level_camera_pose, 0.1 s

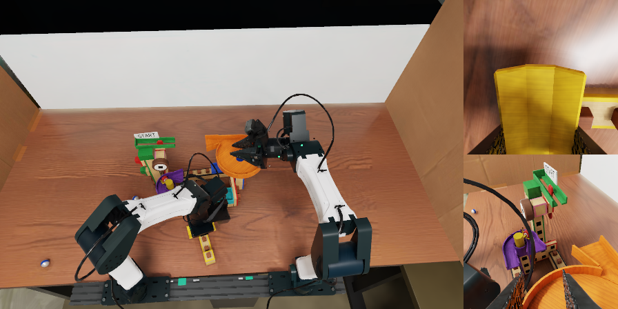R 15 663 468, -94 29 17, 17 0 98, 30. L -102 918 327, 0 100 0, 32 0 -95, 43. Camera 964, 0 83 56, 100 0 0
R504666367406529517517500598030 L475730332500600500532500405043

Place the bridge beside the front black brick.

L475730332500600499532499405062
